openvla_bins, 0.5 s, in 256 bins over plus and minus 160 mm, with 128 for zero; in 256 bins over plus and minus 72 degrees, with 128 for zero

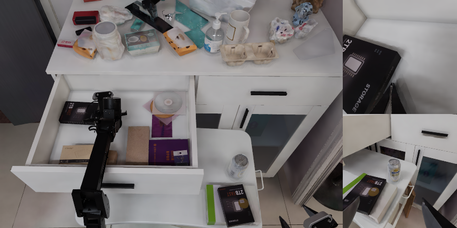R 383 313 843, -37 -57 73, 92 -31 22, 88. L -289 1 1102, -47 -18 87, 88 -16 44, 0. Camera 1076, 0 -59 -81

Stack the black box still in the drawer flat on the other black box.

128 128 128 128 128 128 255 127 128 128 128 128 128 0
